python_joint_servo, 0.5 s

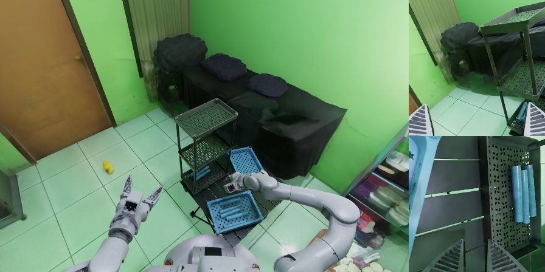R joints 69 -58 -123 -131 18 -31 37, 549 -64 94, 44 33 -83, 69 46 55, 26. L joints 137 50 -168 -142 -167 65 39, 290 291 486, 94 -1 -34, -11 -96 -27, 119. Camera -125 59 1187, 70 2 -72, 5 -100 2
right.servo_j([1.209, -1.017, -2.154, -2.284, 0.314, -0.545, 0.648])
right.gripper.move(0.026)
left.servo_j([2.397, 0.874, -2.941, -2.478, -2.919, 1.129, 0.673])
left.gripper.move(0.119)

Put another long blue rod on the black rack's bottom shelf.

right.servo_j([1.254, -1.019, -2.154, -2.313, 0.369, -0.606, 0.746])
right.gripper.move(0.028)
